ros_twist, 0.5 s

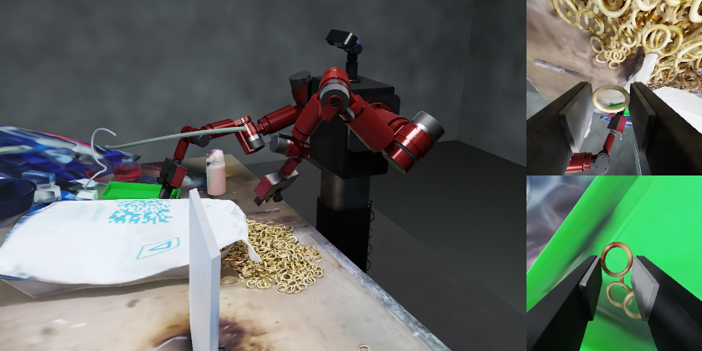R 647 -324 34, 41 10 -90, 13 -99 -5, 28. L 360 59 130, 31 -54 -78, 87 50 0, 32. Camera 942 1678 847, -32 -88 -34, -94 34 0

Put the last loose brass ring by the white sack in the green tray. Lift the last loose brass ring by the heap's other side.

right_twist: {linear: {x: -0.001, y: 0.001, z: 0.001}, angular: {x: 0.00, y: 0.00, z: 0.01}}
right_gripper: {position: 0.042}
left_twist: {linear: {x: 0.000, y: 0.000, z: -0.001}, angular: {x: 0.00, y: 0.00, z: 0.00}}
left_gripper: {position: 0.022}
